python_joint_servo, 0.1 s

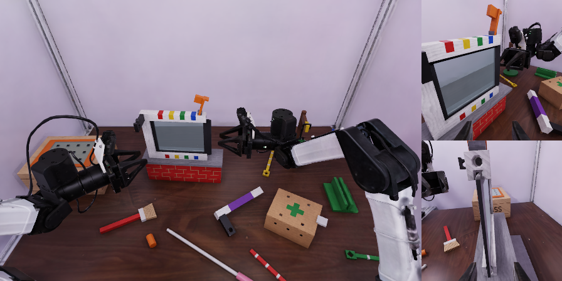R joints 25 124 76 45 -59 -2, 424 -43 186, 11 99 -4, 99 -11 -2, 36. L joints -23 71 22 47 29 1, 299 183 222, 61 -79 -2, -79 -61 0, 38. Camera -158 -20 663, 77 2 -64, 2 -100 -1
right.servo_j([0.437, 2.172, 1.319, 0.787, -1.023, -0.028])
right.gripper.move(0.036)
left.servo_j([-0.404, 1.234, 0.386, 0.818, 0.511, 0.013])
left.gripper.move(0.038)

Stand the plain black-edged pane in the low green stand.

right.servo_j([0.463, 2.185, 1.345, 0.828, -1.035, -0.012])
right.gripper.move(0.037)
left.gripper.move(0.039)
